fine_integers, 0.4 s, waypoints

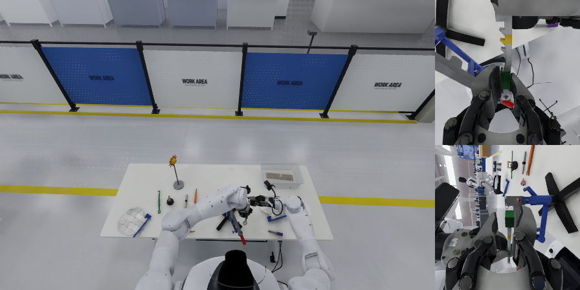R 525 -142 226, 28 92 -27, 10 -31 -95, 31. L 440 -115 215, 8 -33 -94, -29 -91 30, 13. Camera -101 44 1323, 70 2 -71, 3 -100 0
52457,-14210,22611,-18549,1012,-3414,3116,44004,-11477,21457,27818,-3888,1845,1276

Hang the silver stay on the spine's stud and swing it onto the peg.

52561,-14154,22491,-18482,1029,-3410,0,43997,-11493,21464,27818,-3904,1852,0
